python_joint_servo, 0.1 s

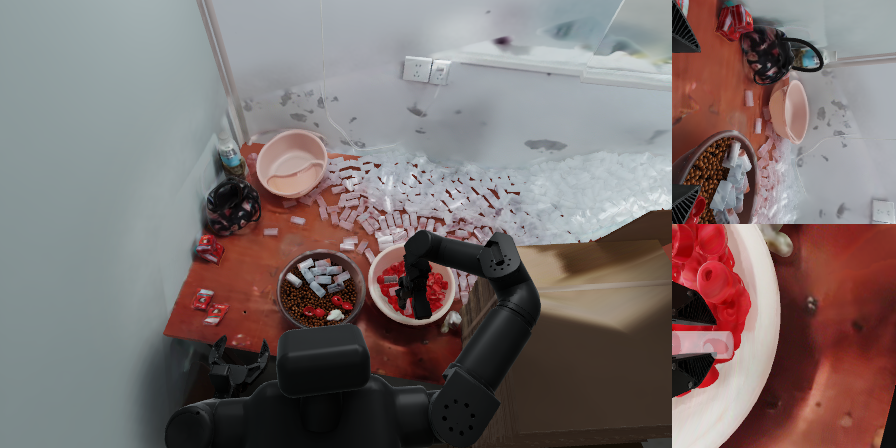R joints -103 -45 136 -88 29 -42 40, 392 -263 69, -6 -4 -100, -6 100 -4, 26. L joints 71 10 7 -148 7 -3 -4, 271 225 227, 96 -14 -24, -14 -99 -1, 108. Camera -93 -39 1322, 55 0 -84, -4 -100 -3
right.servo_j([-1.800, -0.778, 2.366, -1.544, 0.507, -0.733, 0.693])
right.gripper.move(0.026)
left.servo_j([1.242, 0.167, 0.115, -2.579, 0.130, -0.057, -0.066])
left.gripper.move(0.108)

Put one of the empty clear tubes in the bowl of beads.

right.servo_j([-1.863, -0.810, 2.362, -1.603, 0.377, -0.698, 0.801])
right.gripper.move(0.000)
